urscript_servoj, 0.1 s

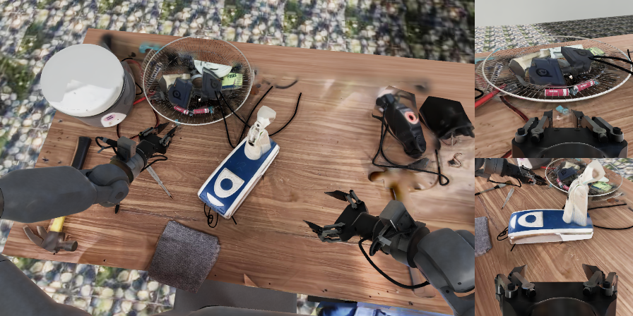R joints -143 15 107 139 65 -39 -28, 329 -171 172, 41 58 -71, 82 -58 0, 87. L joints 138 34 -59 -104 -97 -26 -18, 586 246 22, 83 -31 -47, -35 -94 0, 28. Camera 128 -4 927, 38 4 -93, 9 -100 0
servoj([-2.4943, 0.2656, 1.8725, 2.4203, 1.1274, -0.6876, -0.4860]) # right
rq_move(3) # right
servoj([2.4141, 0.5949, -1.0293, -1.8126, -1.6992, -0.4489, -0.3087]) # left
rq_move(173) # left

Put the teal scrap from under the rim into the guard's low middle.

rq_move(2) # right
servoj([2.4308, 0.5931, -1.0471, -1.8049, -1.6967, -0.4411, -0.3084]) # left
rq_move(171) # left
